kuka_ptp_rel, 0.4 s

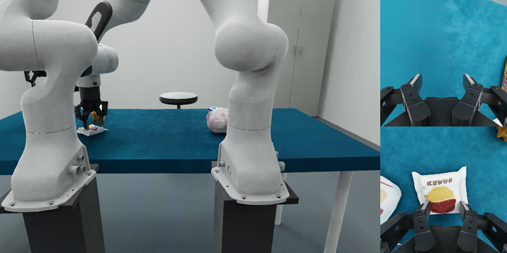R joints 49 37 5 -105 -4 142 -35, 375 273 39, -1 0 -100, 73 -69 -1, 50. L joints 20 31 8 -95 -5 126 -29, 606 558 151, 0 0 -100, 23 -97 0, 70. Camera -626 -64 339, 95 -5 -30, -5 -100 0

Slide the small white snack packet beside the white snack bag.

R: PTP_REL {A1 -0.42, A2 -7.22, A3 0.63, A4 -4.04, A5 0.53, A6 -3.02, A7 -0.02}
R: GRIP(84.8)
L: GRIP(69.8)
